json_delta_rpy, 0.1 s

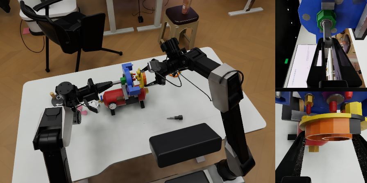R 433 -63 168, 23 76 -60, 94 -1 34, 66. L 440 96 171, 15 -99 2, 1 -2 -100, 11. Camera -51 109 805, 55 -16 -82, -27 -96 0

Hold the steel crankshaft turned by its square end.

{"right": {"position": {"x": -0.1, "y": 0.8, "z": -0.5}, "grip": 0.26}, "left": {"grip": 0.00}}
